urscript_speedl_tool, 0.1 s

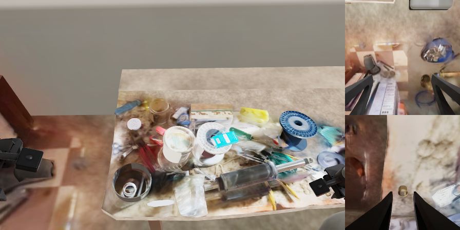R 512 832 342, 1 100 0, -26 0 97, 31. L -391 556 264, -1 100 -1, 0 -1 -100, 89. Camera 854, -1 78 63, 100 2 0

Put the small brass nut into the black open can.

speedl(in_tool([0.004, -0.002, 0.024, 0.00, 0.00, 0.00]), a=5) # right
rq_move(168) # right
speedl(in_tool([0.000, 0.000, 0.000, 0.00, 0.00, 0.00]), a=5) # left
rq_move(3) # left
